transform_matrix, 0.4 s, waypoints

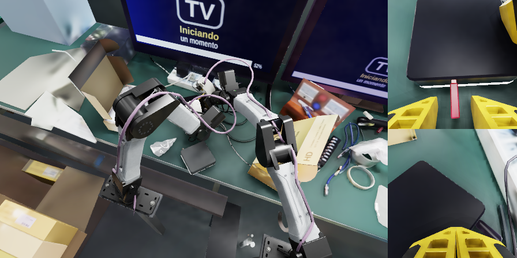R 478 192 39, 17 78 -60, 98 -20 1, 0. L 375 191 16, 64 45 -63, 57 -82 0, 30. Camera -123 -3 750, 52 20 -83, 35 -94 0
right matrix: 0.117 0.979 0.167 0.478 0.592 -0.204 0.780 0.192 0.797 0.008 -0.604 0.039; gripper: 0.000
left matrix: 0.516 0.570 0.639 0.375 0.357 -0.821 0.445 0.191 0.779 -0.002 -0.627 0.016; gripper: 0.030

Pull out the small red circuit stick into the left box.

right matrix: 0.135 0.978 0.156 0.476 0.605 -0.207 0.769 0.190 0.785 -0.010 -0.620 0.033
left gripper: 0.026
